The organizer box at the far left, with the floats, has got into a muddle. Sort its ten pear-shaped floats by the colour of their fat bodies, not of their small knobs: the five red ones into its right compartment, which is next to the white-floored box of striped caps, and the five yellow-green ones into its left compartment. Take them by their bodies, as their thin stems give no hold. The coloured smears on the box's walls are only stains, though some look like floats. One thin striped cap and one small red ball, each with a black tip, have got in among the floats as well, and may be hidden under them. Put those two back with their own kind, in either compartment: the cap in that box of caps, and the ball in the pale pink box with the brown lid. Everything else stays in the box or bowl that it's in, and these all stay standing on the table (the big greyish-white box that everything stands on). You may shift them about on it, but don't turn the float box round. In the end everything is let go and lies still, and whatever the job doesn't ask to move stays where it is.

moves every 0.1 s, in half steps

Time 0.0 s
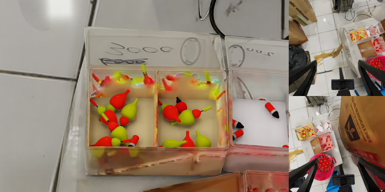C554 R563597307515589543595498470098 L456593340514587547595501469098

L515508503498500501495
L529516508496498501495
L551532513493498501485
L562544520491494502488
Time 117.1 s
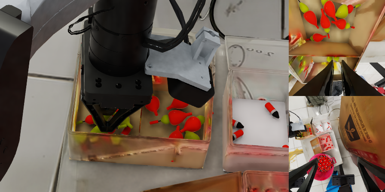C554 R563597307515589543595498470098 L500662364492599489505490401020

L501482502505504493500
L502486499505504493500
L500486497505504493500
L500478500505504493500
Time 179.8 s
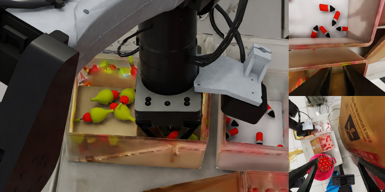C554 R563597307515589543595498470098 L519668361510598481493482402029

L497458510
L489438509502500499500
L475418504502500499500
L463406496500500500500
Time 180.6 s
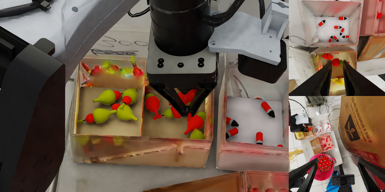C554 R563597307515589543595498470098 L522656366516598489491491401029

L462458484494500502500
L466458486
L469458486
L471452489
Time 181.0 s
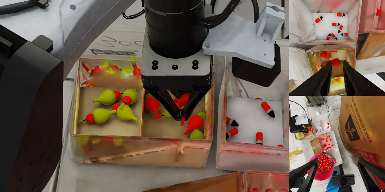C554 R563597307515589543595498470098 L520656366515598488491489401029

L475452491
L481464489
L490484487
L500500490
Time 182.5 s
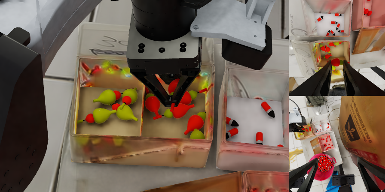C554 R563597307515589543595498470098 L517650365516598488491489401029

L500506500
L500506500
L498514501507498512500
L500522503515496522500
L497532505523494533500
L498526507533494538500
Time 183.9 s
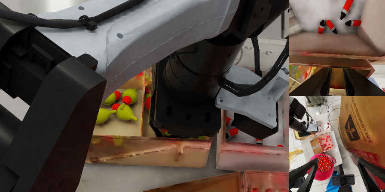C554 R563597307515589543595498470098 L517667364485599507494506400029

L491484517513496500500
L490482516513496500500
L491478517513498500500
L492478516510498500500
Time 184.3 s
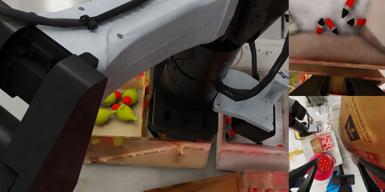C554 R563597307515589543595498470098 L516668364485599508494507400029

L492478516510498500514
L492478516510498500510
L491478515508498501505
L492478509507498502500
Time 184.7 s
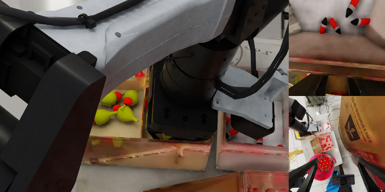C554 R563597307515589543595498470098 L516668365486599509494508401039

L492478509508498504500
L492478509510498503500
L493478508507498502500
L495480507506498501500
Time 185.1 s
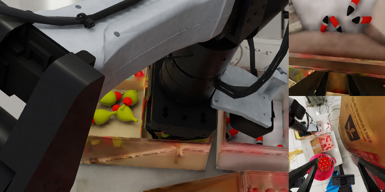C554 R563597307515589543595498470098 L516668366485598511494510401039

L497482505
L497488502
L498492501
hold
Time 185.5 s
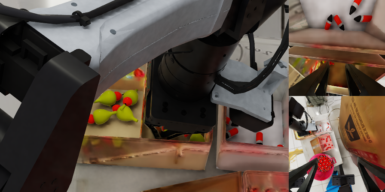C554 R563597307515589543595498470098 L516666367485598512495512401039

hold
hold
hold
hold
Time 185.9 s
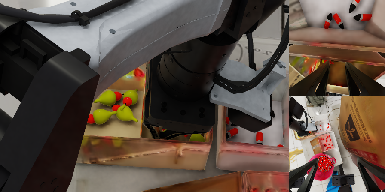C554 R563597307515589543595498470098 L515666366484598512495511401039

hold
hold
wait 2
L502494499500494497500
L503484498501486494500
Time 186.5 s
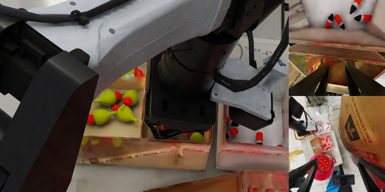C554 R563597307515589543595498470098 L515665367485598512496512401039

L505478496500472490500
L506474495499460483500
L507474492497452480500
L505474491495446478500
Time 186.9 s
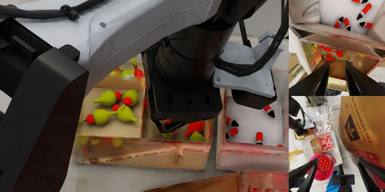C554 R563597307515589543595498470098 L516662367489599510515512402039

L507474489495444478500
L511474489495444478500
L513474490494444479495
L514474489493444478495
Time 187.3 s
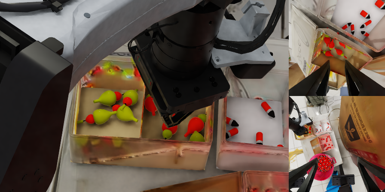C554 R563597307515589543595498470098 L516659366495600507542508410035

L513476490491444479493
L513476487490444480493
L517482486490444480493
L521490488490442480494
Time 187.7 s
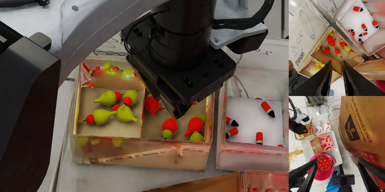C554 R563597307515589543595498470098 L517656365502600503565501424026

L521500488488442481500
L520510490485442481500
L518518491485444481500
L517524492485444481500
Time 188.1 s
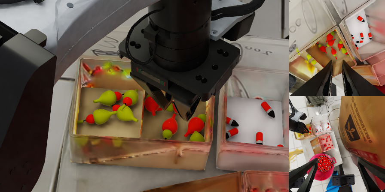C554 R563597307515589543595498470098 L519657364509600498584492446024

L518524494486446483500
L522520498488450484500
L520516500489454486500
L517516499489458486500
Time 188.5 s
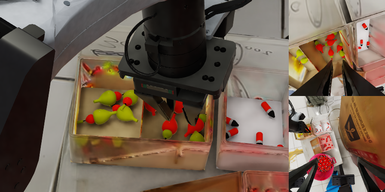C554 R563597307515589543595498470098 L520659364515599495593484468024

L513520497489464489500
L513516497489466489500
L513512500491472489500
L510512497491478492500
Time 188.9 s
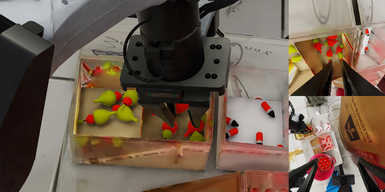C554 R563597307515589543595498470098 L521661363520598493597479485024

L510512497492482493500
L509512495493484495500
L508512497496488495500
L505514496496492495500
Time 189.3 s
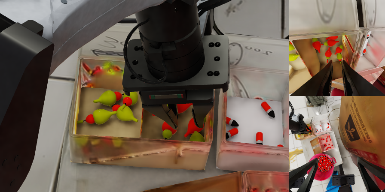C554 R563597307515589543595498470098 L522661363522597492597478493024

L505512496
L504506499
L504506499
L503506498
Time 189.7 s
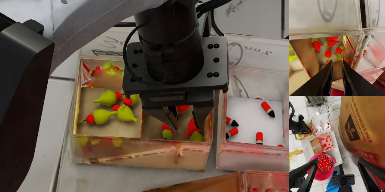C554 R563597307515589543595498470098 L522662363523597492597477494024

L503504498
hold
hold
hold
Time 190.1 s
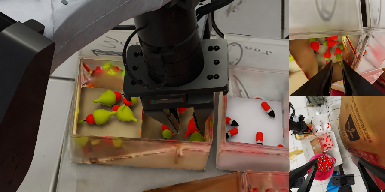C554 R563597307515589543595498470098 L522663363524597492597476494024

hold
hold
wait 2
L499504496500502500500
L500508490500506500500
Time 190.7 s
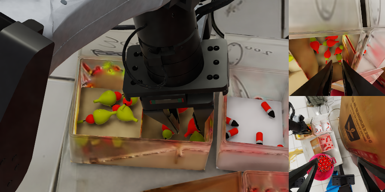C554 R563597307515589543595498470098 L522663363523597492597476494024

L501510489
L505508493501506502500
L506504498503506500500
L506502501
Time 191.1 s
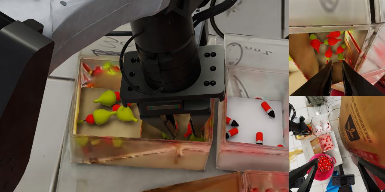C554 R563597307515589543595498470098 L522664362523597491597476495024

L504502502
hold
hold
hold
hold
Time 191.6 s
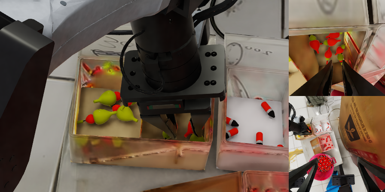C554 R563597307515589543595498470098 L522664362523597491597476493024

hold
hold
L506508498
L512514499
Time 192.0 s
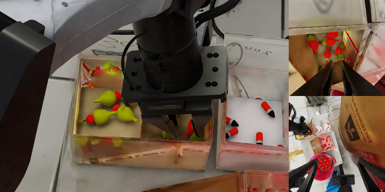C554 R563597307515589543595498470098 L522664362523597491597476492024

L509514498
L506520498
L503526500
L500530500
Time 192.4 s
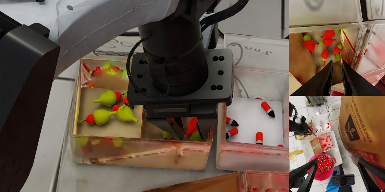C554 R563597307515589543595498470098 L524664361524597492597476491024

L502532499
L503536498
L502534496495496504500
L502534496494496502500
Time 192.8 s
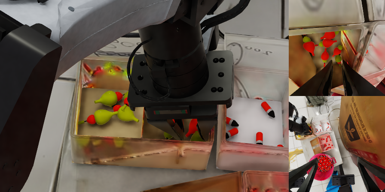C554 R563597307515589543595498470098 L524665362524597493596476490024

L502534496494496502500
L501534494494496502500
L501532494494496502495
L499530493492496503495
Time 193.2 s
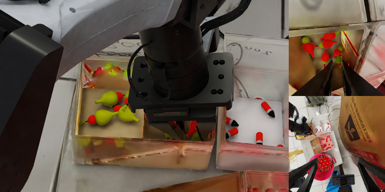C554 R563597307515589543595498470098 L524666362524597493596475490021

L501528494492496503493
L498528494492496503493
L499526496494496502493
L498524497495498504494
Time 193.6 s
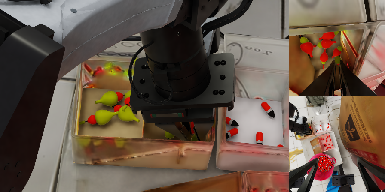C554 R563597307515589543595498470098 L525666362525597493596474491012

L496524495495498504495
L495524497497500505495
L495524497497500505495
L493524495497500505495
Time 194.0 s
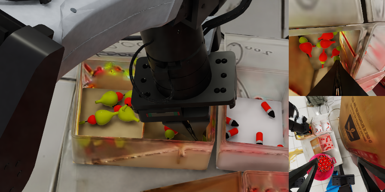C554 R563597307515589543595498470098 L525666362526596493596474492001

L493526495495500507500
L493526495497500505500
L493526495497500505500
L493526495497500505500
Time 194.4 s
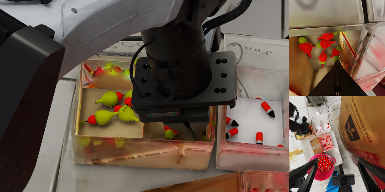C554 R563597307515589543595498470098 L525666362526596493596474492000

L493526495497500505500
L493526495497500505500
L493526495497500505500
L493524495497500505500
L492526493497500505500
L493524495497502505500
L493524495497502505500
L493524495497502505500
L493526495497500505500
L493526495497500505500
L493524495497502505500
L493524495497502505500
L493526495497502505500
L499522496497502505500
L505518496497502505500
L502512496497502505500
L500508497
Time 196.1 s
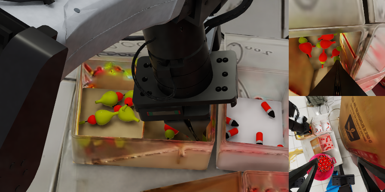C554 R563597307515589543595498470098 L525666362525597491596475493000

L498508497
L492508496
L490508497
L486508498
L482508496
L478508497
L475508497
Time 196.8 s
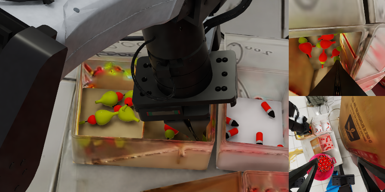C554 R563597307515589543595498470098 L525666362525596491596474493000

L475508497
L475496497501502504507
L472486497501502504507
L470482498501502504512
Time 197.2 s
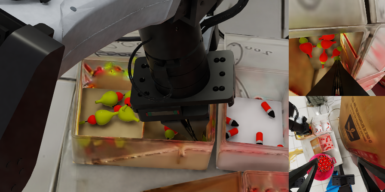C554 R563597307515589543595498470098 L525666362526596491596473493005

L473476498501504504510
L475468497502504503516
L480460498506504501511
L488462497506504498506
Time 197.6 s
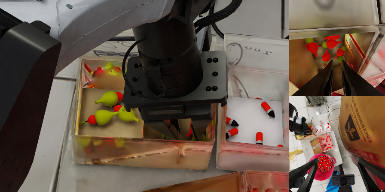C554 R563597307515589543595498470098 L523666362524597491597475493022

L498464494509504495500
L496464495509504495500
L495464497508502497500
L493464501506502498500
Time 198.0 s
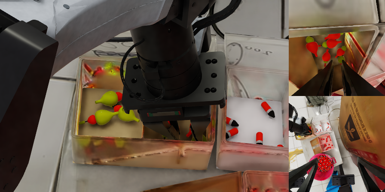C554 R563597307515589543595498470098 L523666362525596492596474493022

L493464498506502498500
L493464501506502498500
L492464499506502498500
L493466501506502498500
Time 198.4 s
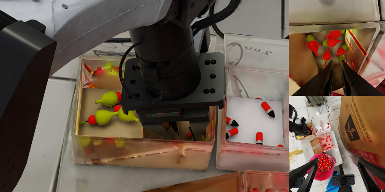C554 R563597307515589543595498470098 L522666361525597492597475493022

L497468502506502498500
L501472504505502496500
L502482506
L502492503
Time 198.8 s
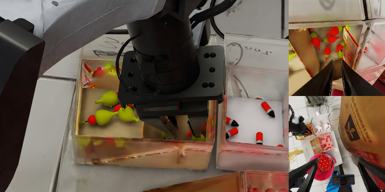C554 R563597307515589543595498470098 L522662361525597493596474492022

L505496503
L505496503
L505496506
L504498505
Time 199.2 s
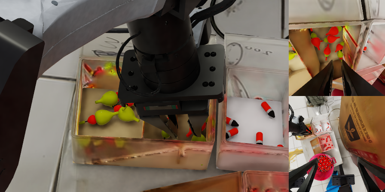C554 R563597307515589543595498470098 L522662361525597493596474491022

L504500502
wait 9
L506510501
L511518501
L513528500
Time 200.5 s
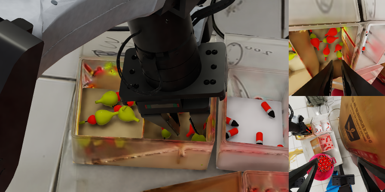C554 R563597307515589543595498470098 L522661362526596494596473491022

L513538500
L512544499
L511550494
L505550491494498505500
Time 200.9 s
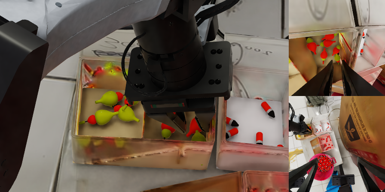C554 R563597307515589543595498470098 L524663363528596496596472490022

L503550488494498505500
L500544487494498505500
L499540488494498505500
L495534491494498505500
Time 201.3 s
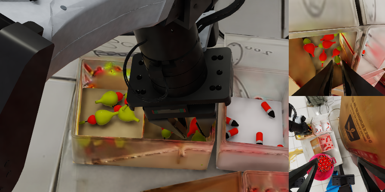C554 R563597307515589543595498470098 L524664363528596496596472490022

L490532490494498505500
L487532490494498505500
L483530491494498505500
L481524492494498505500
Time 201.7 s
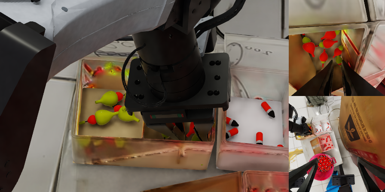C554 R563597307515589543595498470098 L524666362527596495596473491022

L482520494
L485516494
L485512494
L486504496
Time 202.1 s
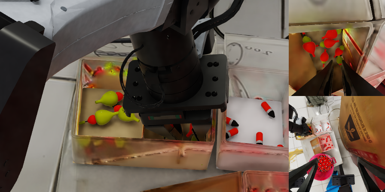C554 R563597307515589543595498470098 L523666362527596494596472491022

L486494496
L490486497
L496480501
L497482502
L496490501
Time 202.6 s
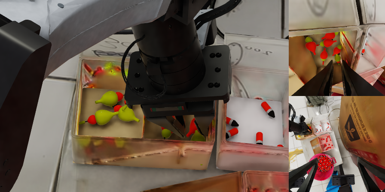C554 R563597307515589543595498470098 L524663362528596495596472491022

L493502495
L492504493
L492504496
L492504496
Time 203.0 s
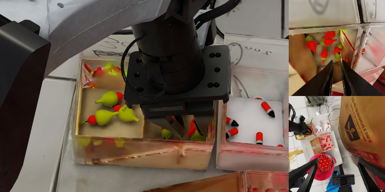C554 R563597307515589543595498470098 L523663362527596494596473491022

L493504498
L496504501
L496504501
L497504502
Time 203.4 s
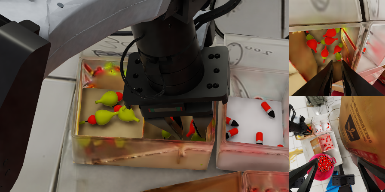C554 R563597307515589543595498470098 L523663361526596493596473491022

L498504501
L498504501
hold
hold
L504510499500500500496
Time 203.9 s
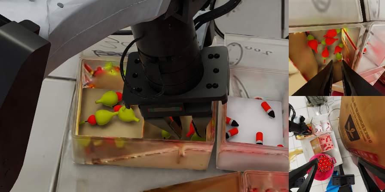C554 R563597307515589543595498470098 L523663362526596494596474491022

L512518499
L510518500
L509524498
L509528498
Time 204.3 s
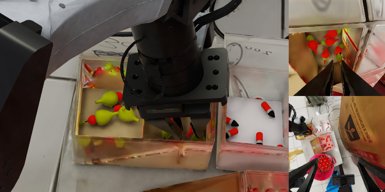C554 R563597307515589543595498470098 L523664362526596494596474491019

L509530498
L509534495
L508536494
L507536489
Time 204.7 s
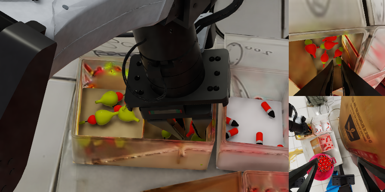C554 R563597307515589543595498470098 L524666363526596495596473491019

L507534489
L506528488
L504526486
L504526486495500504495
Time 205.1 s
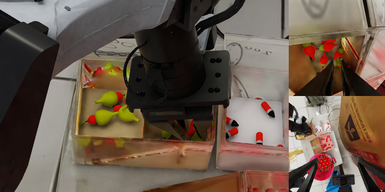C554 R563597307515589543595498470098 L524666363527596495596473491018

L503526485495500504495
L502526486495498504493
L500526487495498504494
L497524487495498504500
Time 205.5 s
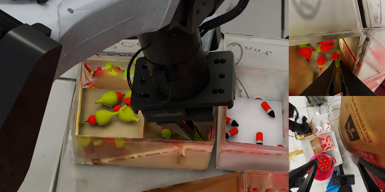C554 R563597307515589543595498470098 L525667363528596496595472491012

L494522487494500505500
L493524485494500505500
L493524485494500505500
L493524485494500505500
L493524485494500505500
L493524485494500505500
L493524485494500505500
L493524485494500505500
L493522485494500505500
L493524485494500505500
L493522485494500505500
L493522485494500505500
L493522485494500505500
L493524485494500505500
L493524485494500505500
L493522485494500505500
L490524485494500505500
L488524484494500505500
L485522484494500505500
L483522485494500505500
